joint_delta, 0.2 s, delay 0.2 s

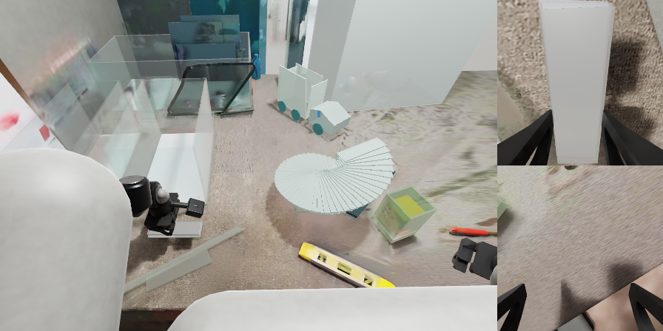R joints 37 16 57 -141 58 89 20, 270 -439 98, 35 -23 -91, -54 -84 0, 89. L joints -19 63 -44 -108 -27 27 -62, 434 290 32, 0 0 -100, -100 2 0, 42. Torso joints 703. Base. Camera 65 58 650, 70 1 -71, -1 -100 -2

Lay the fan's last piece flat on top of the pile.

L500499501500500499500514 B500500500
